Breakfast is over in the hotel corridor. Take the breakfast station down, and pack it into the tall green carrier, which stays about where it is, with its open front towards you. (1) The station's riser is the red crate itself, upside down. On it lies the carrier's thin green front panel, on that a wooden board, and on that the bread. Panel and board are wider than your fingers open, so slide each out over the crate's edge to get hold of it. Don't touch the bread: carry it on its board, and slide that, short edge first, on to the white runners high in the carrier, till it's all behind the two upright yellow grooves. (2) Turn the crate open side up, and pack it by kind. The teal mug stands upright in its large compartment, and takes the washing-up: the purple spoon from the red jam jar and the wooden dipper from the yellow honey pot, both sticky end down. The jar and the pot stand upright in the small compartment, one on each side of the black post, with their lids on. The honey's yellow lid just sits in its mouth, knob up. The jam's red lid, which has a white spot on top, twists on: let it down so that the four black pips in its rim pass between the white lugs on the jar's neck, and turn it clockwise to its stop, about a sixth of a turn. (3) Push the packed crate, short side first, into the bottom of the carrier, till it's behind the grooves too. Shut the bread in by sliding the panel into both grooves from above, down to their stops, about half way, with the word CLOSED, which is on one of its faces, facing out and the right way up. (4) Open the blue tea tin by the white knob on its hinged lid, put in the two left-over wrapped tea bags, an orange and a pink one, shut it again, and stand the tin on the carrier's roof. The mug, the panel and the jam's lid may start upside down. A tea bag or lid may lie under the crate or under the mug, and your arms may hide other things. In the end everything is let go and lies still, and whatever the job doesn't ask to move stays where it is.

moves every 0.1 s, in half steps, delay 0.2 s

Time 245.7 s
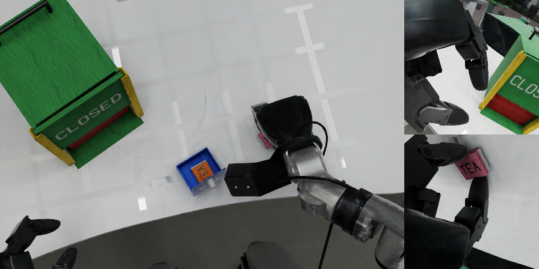C576 R531731304501600501449500586028e566683258 L448689257540572557549536420032e447657183

R501504496
R501504496
R501502496
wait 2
R500480498
R500458498
R481420503502484500490
R459386514508468501490
R431382519510444502490
R416398513507428503490
R413422508503420505490
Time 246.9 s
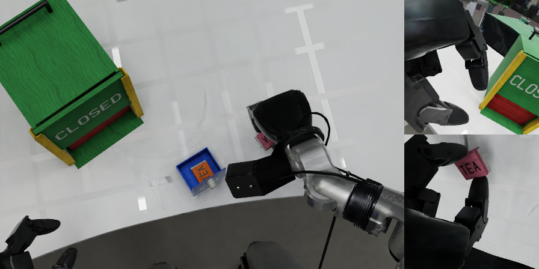C576 R528720303501600494439505579028e569678261 L448689257540572557549536420032e447657183

R420436505501420504490
R424448504501420504490
R425452498499420506490
R428460494499420508490
R432462491500422510490
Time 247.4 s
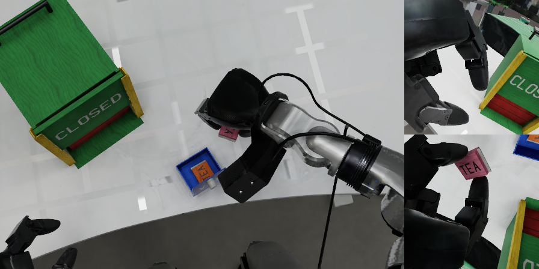C576 R511707305504600495405505531028e563668270 L448689257540572557549536420032e447657183

R440470484500426510490
R451476480502430509490
R475506461507444505490
R498532445510460502490
R516558448511474504490
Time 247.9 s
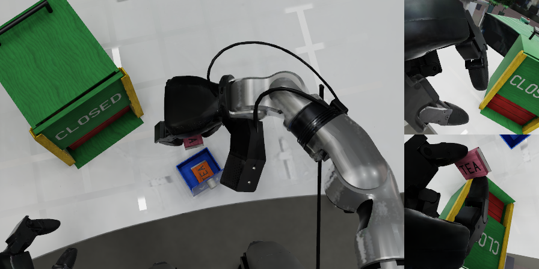C576 R496703301502600495404500472028e545661276 L448689257540572557549536420032e447657183

R509570455515478507490
R507568485513490509490
R499560504511496506490
R497540518507502505490
R499528518506502503490
